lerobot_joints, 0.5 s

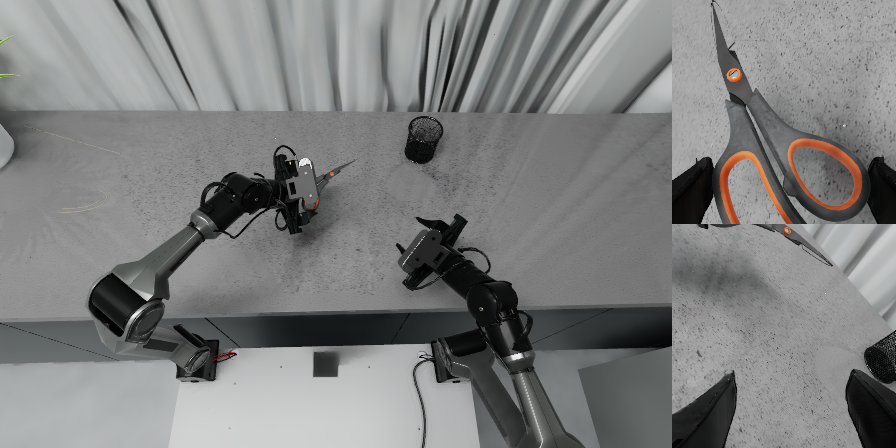R joints 11 33 -33 27 37 -66, 202 -183 163, 76 46 -45, 64 -58 50, 60. L joints -37 85 -72 -9 42 50, 321 39 127, 47 -49 -73, -88 -22 -41, 85. Camera -153 -30 887, 46 0 -89, 0 -100 0
{"right_j1.pos": 10.9, "right_j2.pos": 33.3, "right_j3.pos": -33.2, "right_j4.pos": 26.9, "right_j5.pos": 36.7, "right_j6.pos": -66.1, "right_grip.pos": 60, "left_j1.pos": -36.8, "left_j2.pos": 85.1, "left_j3.pos": -71.5, "left_j4.pos": -9.0, "left_j5.pos": 42.0, "left_j6.pos": 50.0, "left_grip.pos": 85}

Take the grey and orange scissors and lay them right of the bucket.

{"right_j1.pos": 14.9, "right_j2.pos": 51.2, "right_j3.pos": -57.5, "right_j4.pos": 29.5, "right_j5.pos": 55.2, "right_j6.pos": -83.5, "right_grip.pos": 60, "left_j1.pos": -33.0, "left_j2.pos": 81.9, "left_j3.pos": -72.8, "left_j4.pos": -30.7, "left_j5.pos": 51.1, "left_j6.pos": 86.1, "left_grip.pos": 44}
